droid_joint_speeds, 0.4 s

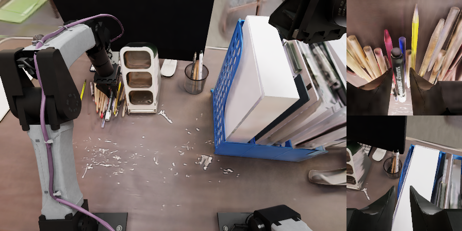R joints 10 65 89 -44 0 0, 318 -173 405, 93 17 -34, 18 -98 0, 20. L joints 1 141 121 -70 0 2, 443 240 20, 1 0 -100, -2 -100 0, 24. Camera 55 -1 557, 48 0 -88, 0 -100 0

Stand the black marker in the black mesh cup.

[0.00, 0.00, 0.00, 0.00, 0.00, 0.00, 0.76, 0.00, 0.01, 0.03, -0.02, 0.00, 0.00, 0.71]
